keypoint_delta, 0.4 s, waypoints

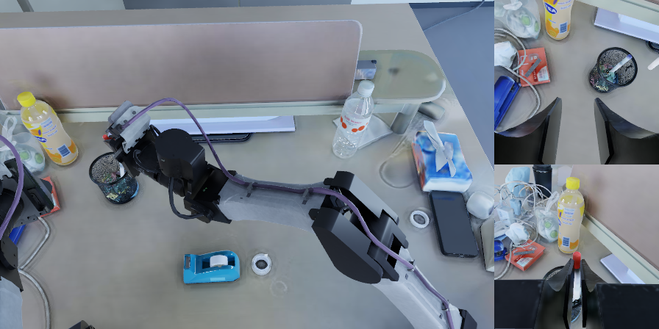R -262 553 433, -85 -8 52, 53 -10 84, 7. L -375 554 328, -19 41 89, 95 -15 27, 36. Camera 762, 0 82 57, 100 0 0

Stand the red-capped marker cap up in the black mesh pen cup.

R485494507495493486484492475 L500500500496500499504499501
